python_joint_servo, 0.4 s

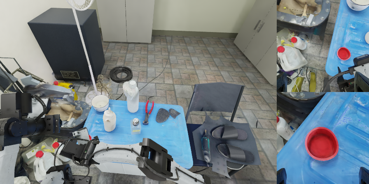R joints 82 142 120 -38 34 42, 176 256 60, 61 34 -72, 50 -86 2, 82. L joints 14 47 78 -85 0 2, 154 346 287, 56 14 -81, 20 -98 -3, 76. Camera -126 -17 791, 69 2 -72, 5 -100 2
right.servo_j([1.427, 2.470, 2.094, -0.661, 0.589, 0.729])
right.gripper.move(0.082)
left.servo_j([0.236, 0.816, 1.355, -1.490, -0.003, 0.043])
left.gripper.move(0.076)

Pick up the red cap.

right.servo_j([1.427, 2.467, 2.100, -0.667, 0.582, 0.723])
left.servo_j([0.242, 0.794, 1.371, -1.459, 0.002, 0.004])
